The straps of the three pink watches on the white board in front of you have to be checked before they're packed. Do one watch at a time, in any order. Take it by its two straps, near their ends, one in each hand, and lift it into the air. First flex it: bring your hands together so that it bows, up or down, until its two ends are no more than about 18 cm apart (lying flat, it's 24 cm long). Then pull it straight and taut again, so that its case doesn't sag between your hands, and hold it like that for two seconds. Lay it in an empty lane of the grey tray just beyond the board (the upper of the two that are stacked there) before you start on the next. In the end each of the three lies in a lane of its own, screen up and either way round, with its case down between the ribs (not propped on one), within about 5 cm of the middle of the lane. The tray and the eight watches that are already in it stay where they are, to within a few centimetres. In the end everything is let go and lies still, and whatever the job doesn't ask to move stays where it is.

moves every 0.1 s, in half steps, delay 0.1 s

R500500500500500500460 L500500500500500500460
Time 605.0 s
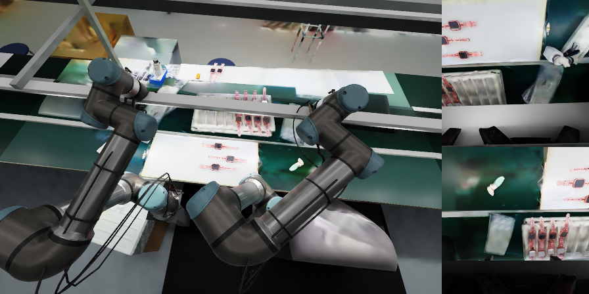C562 R598665374507588546401501513087 L428663392507588546401500514088

R500500500500500500460 L500500500500500500460
R500500500500500500460 L500500500500500500460
hold
R500500500500500500470 L500500500500500500473
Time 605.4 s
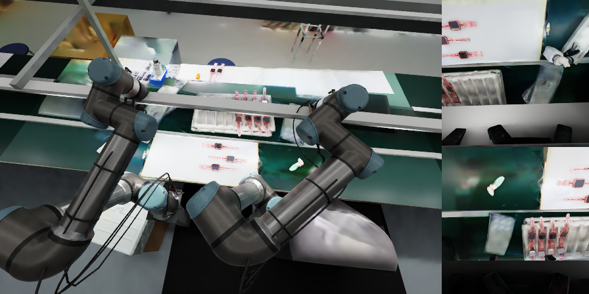C562 R598665374507588546401501513068 L428663392507588546401500514066

R500500500500500500484 L500500500500500500488
hold
hold
hold
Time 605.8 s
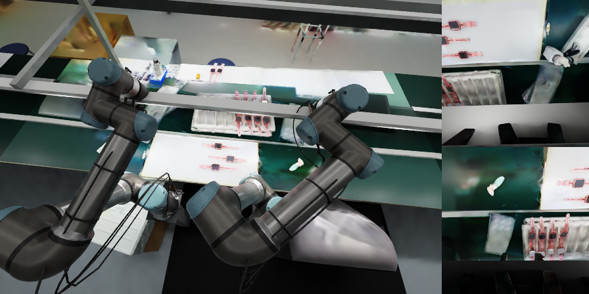C562 R598665374507588546401501513046 L428663392507588546401500514046

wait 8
L503502501
L507508506499496498500
L514518511496492495500
L524530520494486492500
L537544527491480489500
L548558533489474485500
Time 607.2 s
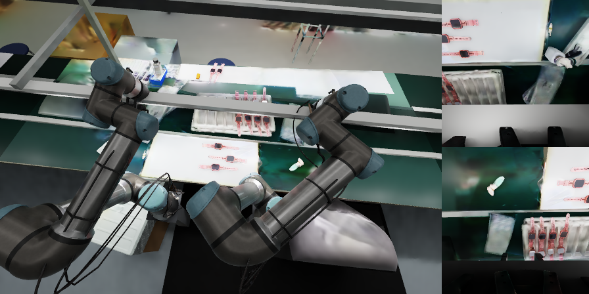C562 R598665374507588546401501513045 L429664393507589546401502512046

L559572537485468482500
L567584542482462480500
L576598542479456479500
L583610542479450477500
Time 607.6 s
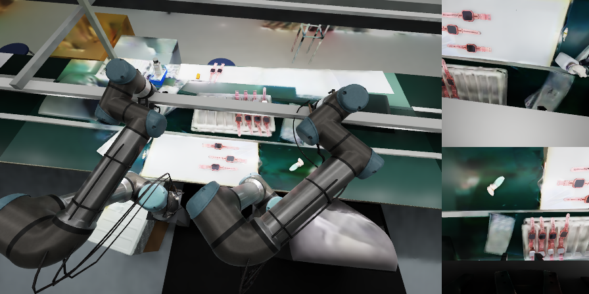C562 R598665374507588546401501513045 L436672398508591541400509498046

L588620539477446478500
L593630535474442477500
L595638531472438477500
L597646524473436479500
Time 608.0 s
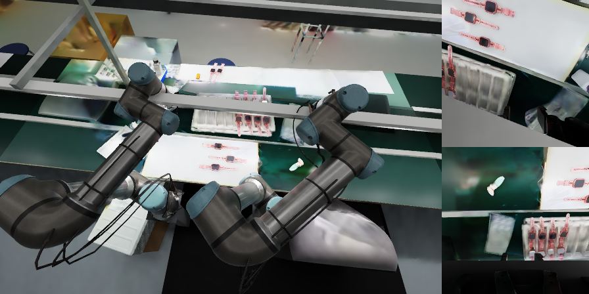C562 R598665374507588546401501513045 L446686403508594534405518475046

L598652517472432482500
L595656507473430484500
L592658500472428486500
L588660491472428486500
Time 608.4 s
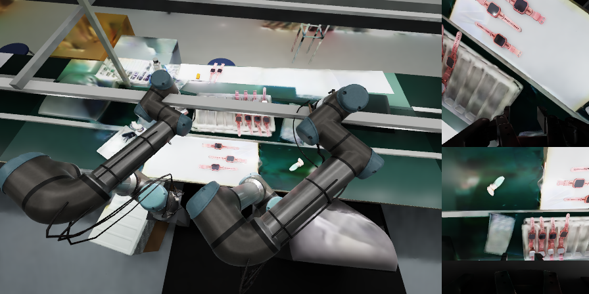C562 R598665374507588546401501513045 L458704405508596525417521448046

L582658483474428490500
L577656476474428492500
L572652470475430494500
L565646464477432497500
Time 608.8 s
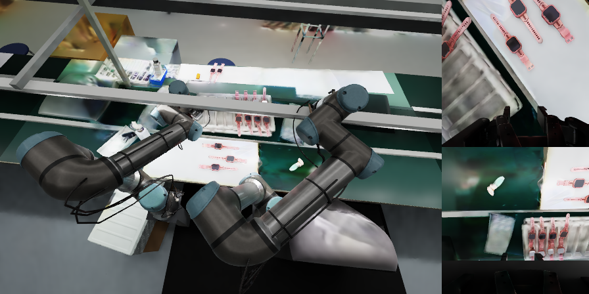C562 R598665374507588546401501513045 L468723404506598517438517423046

L556640459478434499500
L549632458478438501500
L542622457481442502500
L535610456484446503500
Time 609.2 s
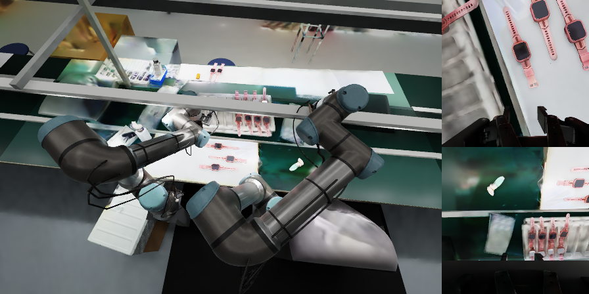C562 R598665374507588546401501513045 L475740399504600509462509408046

L529598458486452504500
L524586461488458503500
L517572466491464504500
L514556472493472503500
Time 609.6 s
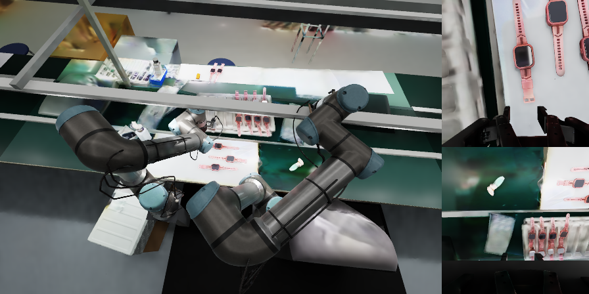C562 R598665374507588546401501513045 L479752395502600503481503402046

L509540481495480502500
L505526487496486502500
L503516492498492501500
L502508495
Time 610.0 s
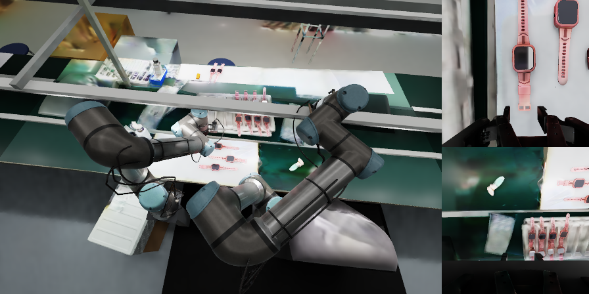C562 R598665374507588546401501513045 L480757392500600501491501400046

L501504497
hold
R498508505497496499500
R494530520495484498500
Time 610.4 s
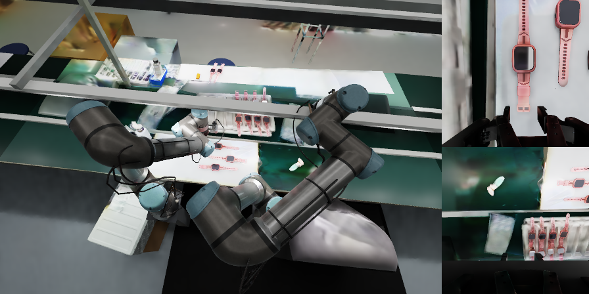C562 R598665374507588546401501513045 L480758392500600500493500400046

R483566545489464494500
R463612574481442491500
R437660599474418486500
R400706613468398482500
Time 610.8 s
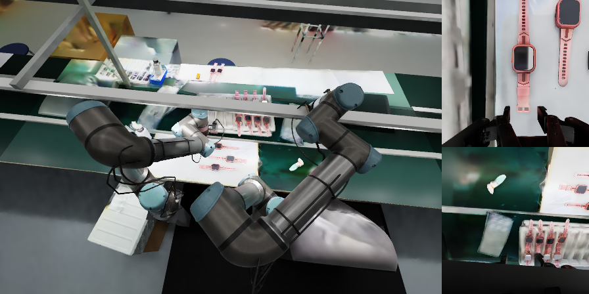C562 R596672378503590543400503500045 L480758391500600500493500400046

R411672591473416484500
R378702588472402482500
R343728575470392478500
R367688556477412482500
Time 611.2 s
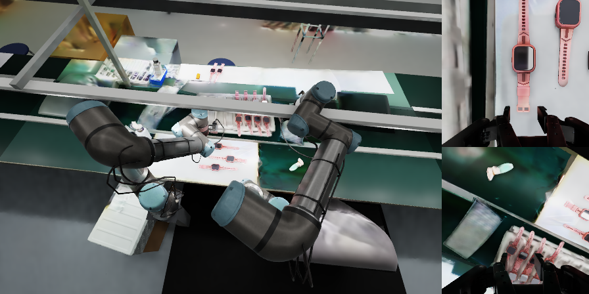C562 R585694391495595532408508462045 L480758391500600500493500400046

R334716540473398479500
R372660523480424485500
R344688505477412484500
R323706483476402480500
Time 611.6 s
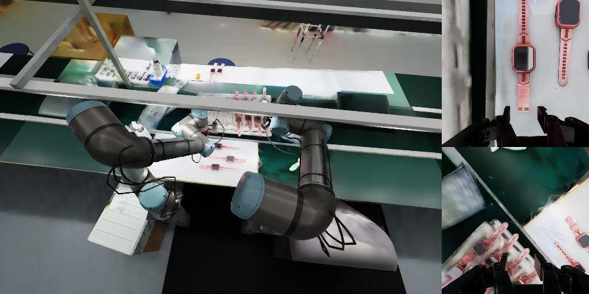C562 R570716397493598520428509431045 L480758391500600500493500400046

R355670480482420484500
R346678460481414482500
R353670448482416484500
R365658440482422484500
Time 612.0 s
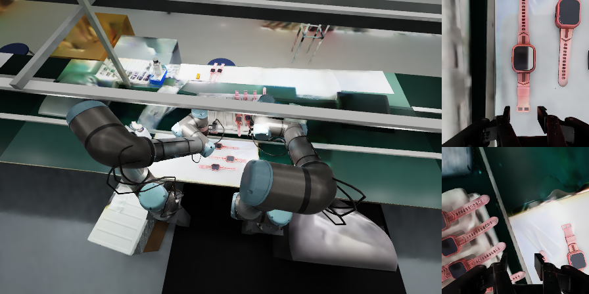C562 R549740395495600508461505408045 L480758391500600500493500400046

R391628444485436487500
R426586457490456492500
R456552471495474494500
R477528484497486497500
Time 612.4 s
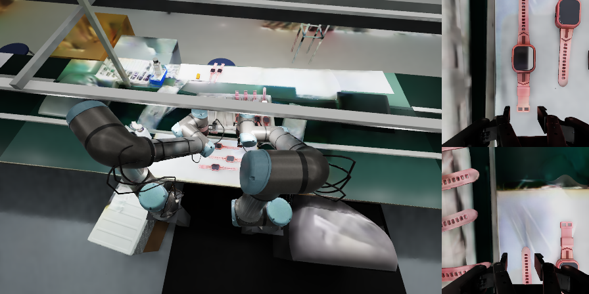C562 R535755389499600501488501401045 L480758391500600500493500400046

R490514492499494498500
R496508495
R498504496
hold
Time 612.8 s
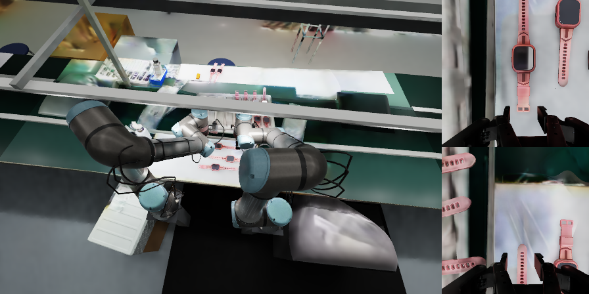C562 R533758388500600500492500400045 L480758391500600500493500400046

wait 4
R501500502 L500502500
R501502502 L500504500
R500504500 L500506500
R500506500 L500508500
R500506500 L499510498
R499508498 L499510498
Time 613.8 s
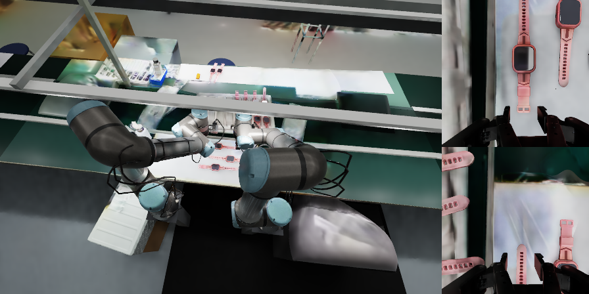C562 R533758387500600500492500400045 L480758392500600500493500400046

R499508498 L499510498
R499506498 L499510498498502501500
R499506498500500500482 L499510498498502501490
R499508498500500500482 L499510498498502501490
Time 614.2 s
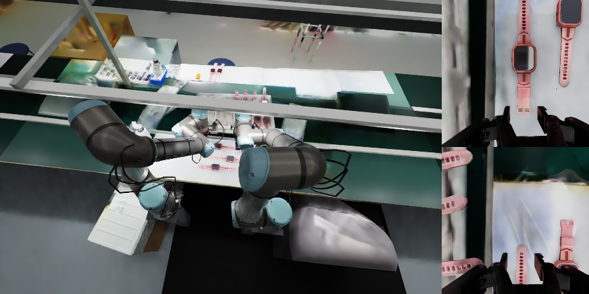C562 R533759387500600500492500400045 L480759391500600500492500400046

R499508498500500500482 L499510498500502500490
R499508498 L500510500
R499508498500502500493 L498510501
R499508498 L497510499
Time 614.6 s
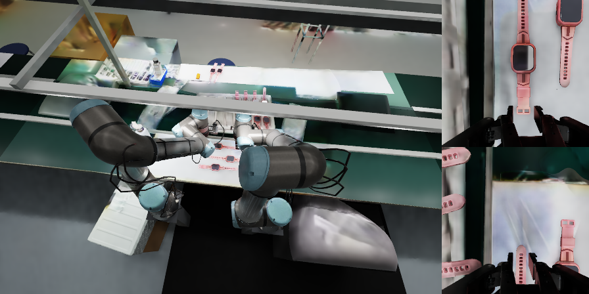C562 R533760387500600500492500400027 L480760391500600500492500400036

R499508498 L497510499
R499508498 L497510499
R500508500 L497510499
R500508500 L497510499
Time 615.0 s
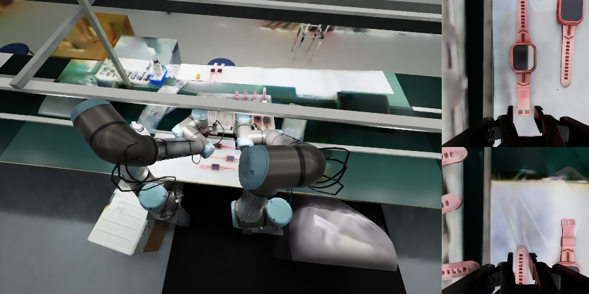C562 R533761387500600500491500400027 L480761391500600500491500400036

R499508498 L497510499
R499508498 L497510499
R499508498 L499510498
R499508498 L499510498498502501500
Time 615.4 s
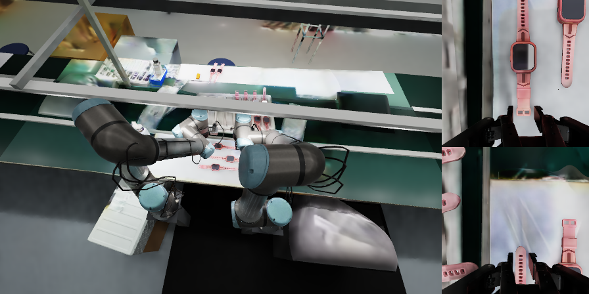C562 R533762387500600500491500400027 L480762391500600500491500400036

R499508498 L499510498
R499506498 L499508498
R500506500 L500508500
R500506500 L498508501
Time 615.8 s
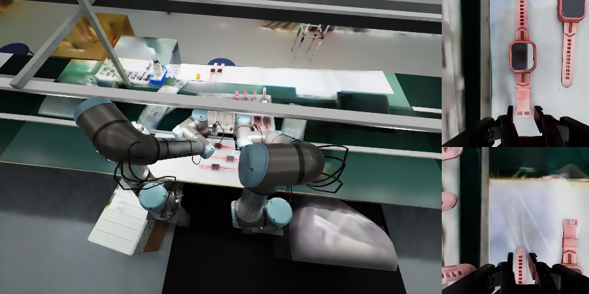C562 R533763386500600500491500400027 L480763391500600500491500400036

R500508500 L498508501
R500508500 L500508500
R500508500 L500510500
R500508500 L500510500
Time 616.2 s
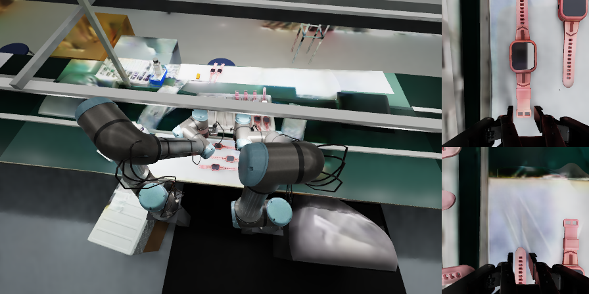C562 R533764386500600500491500400027 L480764391500600500491500400036

R500506500 L500510500
R500506500 L499508498
R500506500 L497508499
R500504500 L497506499
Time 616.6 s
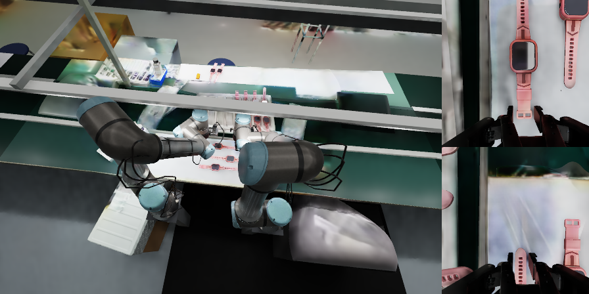C562 R533765386500600500491500400027 L480765391500600500491500400036

R500504500 L497506499
L497506499
R500504500 L499506498
L499506498
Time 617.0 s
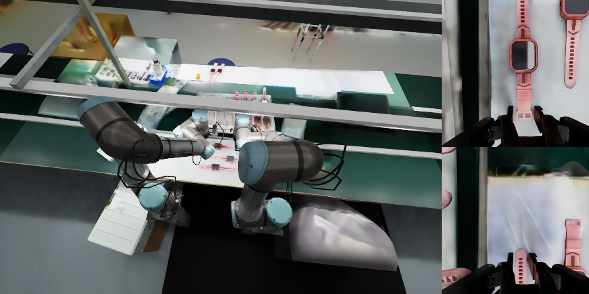C562 R533765386500600500491500400027 L480765391500600500491500400036

L499506498
R500504500 L500506500
L500506500
L500506500
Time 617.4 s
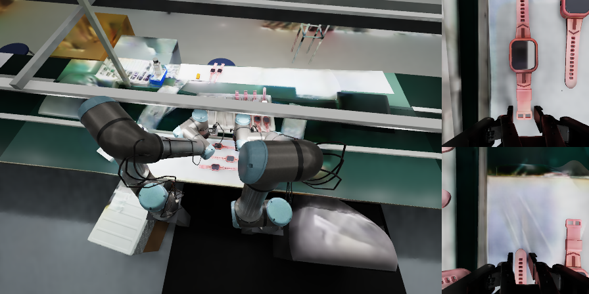C562 R533765386500600500491500400027 L480766391500600500491500400036

R500504500 L499504498
L499504498
L499504498
R500502500 L499506498
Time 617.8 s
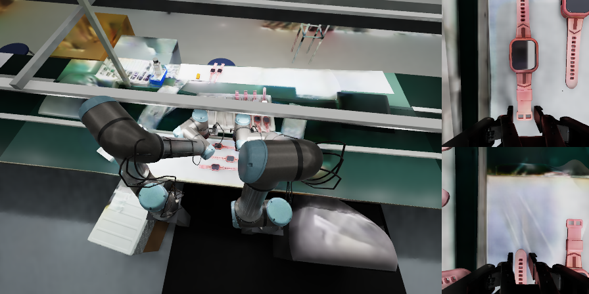C562 R533766386500600500491500400027 L480766391500600500491500400036

R500500500 L500500500
hold
R500498500 L499498498
R499496498 L499496498
R499494498 L499494498
R499492498 L500492500
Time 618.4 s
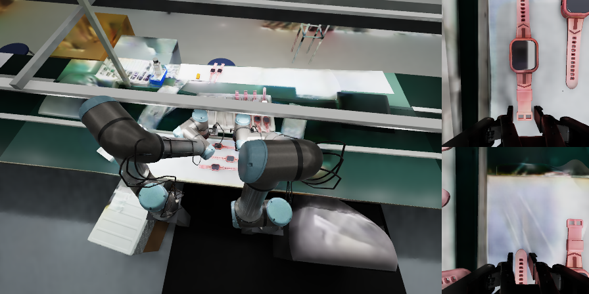C562 R533766387500600500491500400028 L480766391500600500491500400036

R499492498 L500492500
R500494500 L501494502
R500494500 L501496502
R501496502
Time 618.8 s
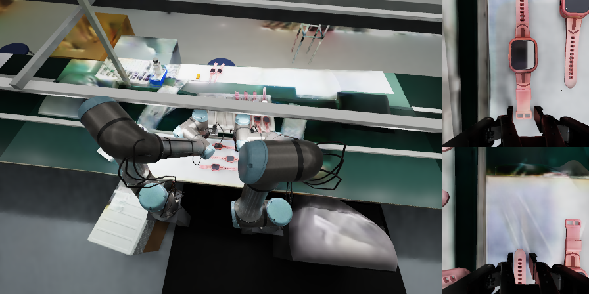C562 R533765386500600500491500400028 L480766391500600499491499400036

L501500502
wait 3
L500502500
hold
L500504500
L500504500
L499506498
L499504498
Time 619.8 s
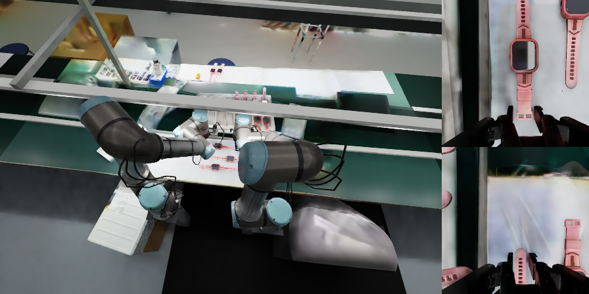C562 R533765386500600500491500400028 L480766391500600500491500400036

L499504498
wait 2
L500500500
hold
L500498500
L499496498
L499494498
L499492498
L500490500
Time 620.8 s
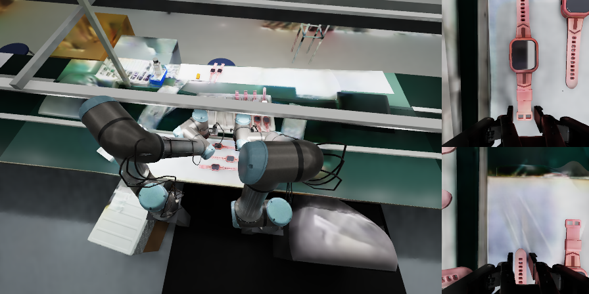C562 R533765386500600500491500400028 L480766391500600499491499400036

L501492502
L503492501
L503494501
L503496501
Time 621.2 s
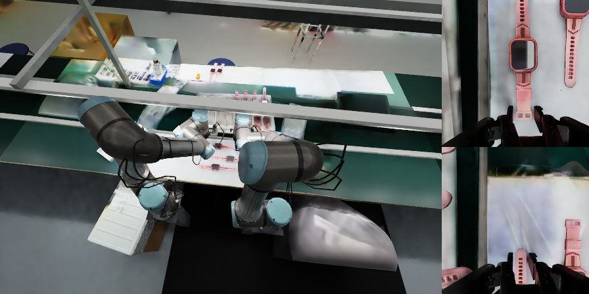C562 R533765386500600500491500400028 L480765391500600499491499400036

L503496501
L501496502
hold
hold
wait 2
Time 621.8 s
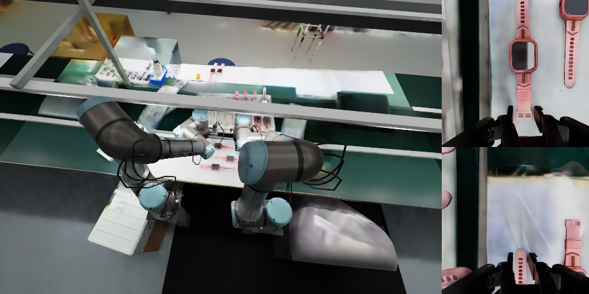C562 R533765386500600500491500400028 L480765391500600499491499400036

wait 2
R500500500 L500502500
R500502500 L500504500
R500504500 L500506500
R500504500 L500506500
R500504500 L500506500
L499504498
L499504498
hold
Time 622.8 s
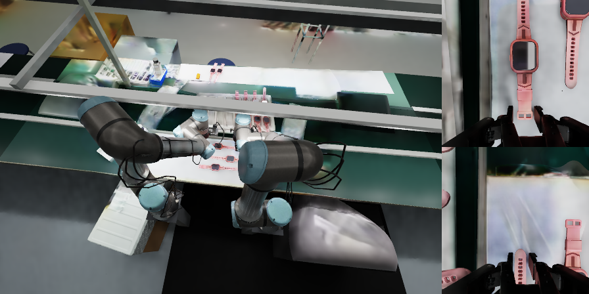C562 R533766386500600500491500400028 L480765391500600500491500400036

hold
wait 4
R500500500500500500472 L500498500500500500464
R500500500500500500472 L500498500500500500464
R500500500500500500472 L500498500500500500464
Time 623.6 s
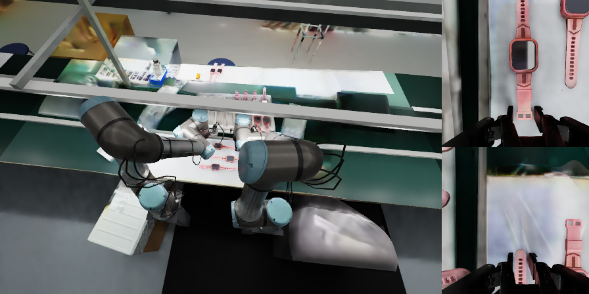C562 R533766386500600500491500400028 L480766391500600499491499400036

hold
R500500500500500500482 L500498500500500500476
R500500500500500500482 L501500502500500500476
R496482502501500502482 L503484501501500497476
R495464502 L505468502
R486426513501496506490 L517430503501494493490
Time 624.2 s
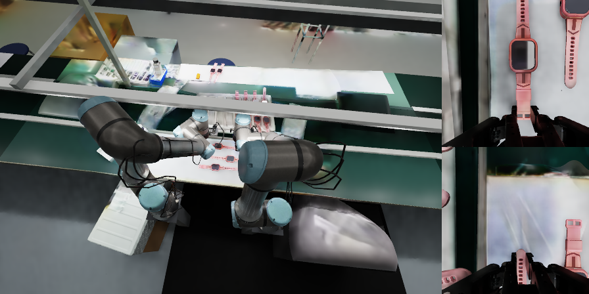C562 R533765386500600500491500400017 L480765391500600499491499400024

R480394524500492509490 L527396506500490491490
R470368536500486511490 L539370509501486488490
R465352540500484511490 L546356510501484488490
R463358539500484511490 L549360511500484489490
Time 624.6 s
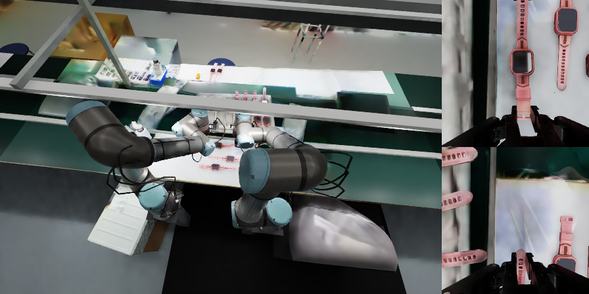C562 R531757388498600500493500400017 L482757391502600499493500400024

R461366535500484511490 L548370509500484489490
R469402525501488508490 L536406508499488494490
R479434516501492506490 L524438505500492496490
R487462510 L514466502
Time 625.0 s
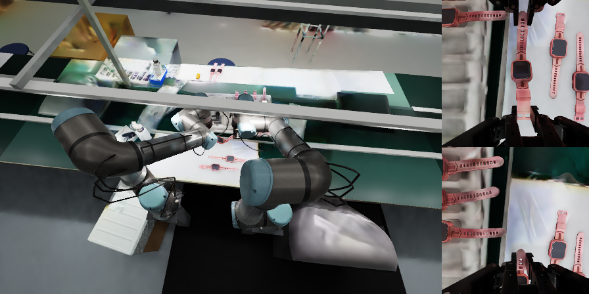C562 R527741392493600500499500400017 L488741393507600500500500400024

R494480505 L507482501
R495488502 L504492500
R496492502 L503496501
R498494501
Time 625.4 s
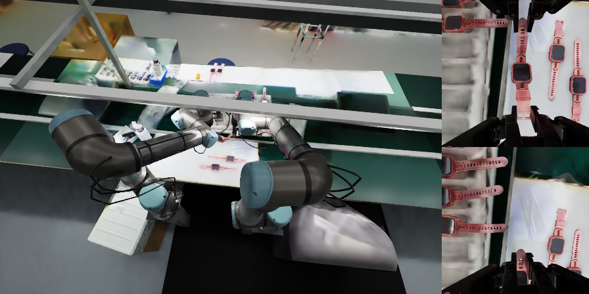C562 R526736393492600500501500400017 L489736393508600500502500400024

hold
hold
hold
R508490503501498497490 L494490501501498502490
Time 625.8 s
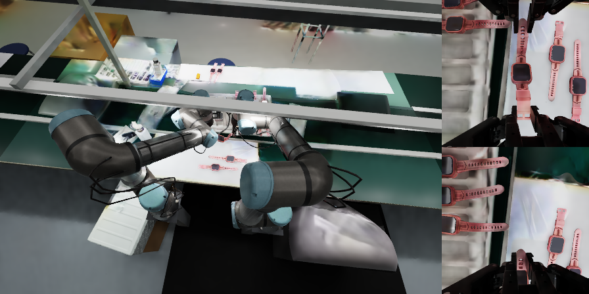C562 R526736394492600500502500400017 L490736393508600500502500400024

R514478507500496496490 L487478501
R527460512501494493490 L477458504501494506490
R537444518500492491490 L469442503500492509490
R545434521500492489490 L460432505499492512490
R548426524500492489490 L458424504499490512490
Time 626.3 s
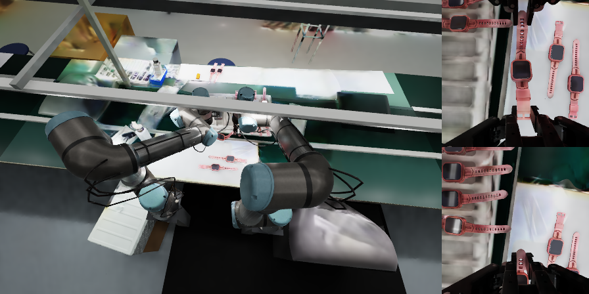C562 R528732395494600500504500400017 L488732393506600500504500400024

R545434521500492489490 L462432504498492510490
R540442519500494491490 L466440502500492509490
R529458515501496493490 L475456503501494506490
R522470510500496496490 L481470502500496504490
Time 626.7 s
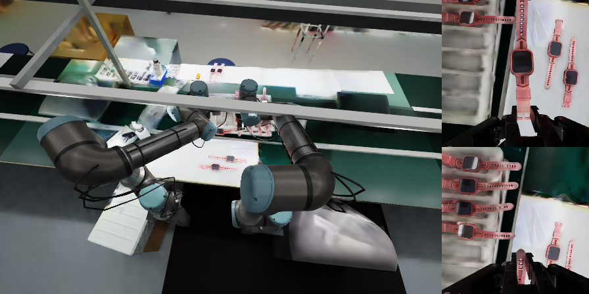C562 R533723397498600500507500400017 L483724394502600500507500400024

R514482507 L489482500
R511490504 L493490499
R507496501 L496494500
R504498500 L496498500
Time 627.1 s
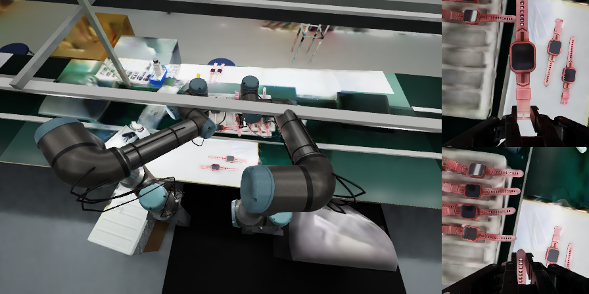C562 R535721398499600500509500400017 L482721394500600500508500400024

hold
hold
hold
hold
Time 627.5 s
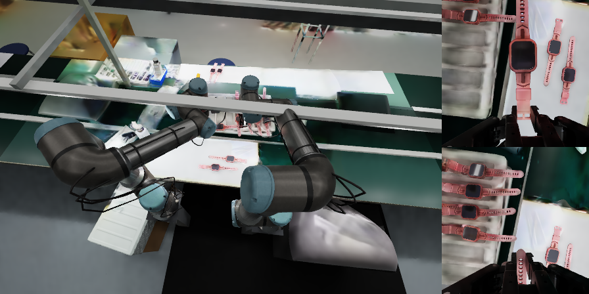C562 R535720398499600500509500400017 L482721394500600500508500400024

hold
hold
hold
hold
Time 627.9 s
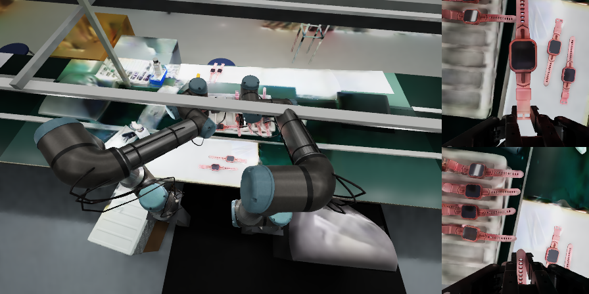C562 R535720398499600500509500400017 L482721394500600500508500400024

hold
hold
hold
hold
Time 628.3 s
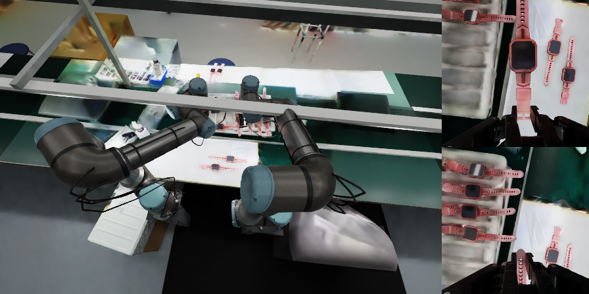C562 R535720398499600500509500400017 L482721394500600500508500400024

hold
hold
hold
hold
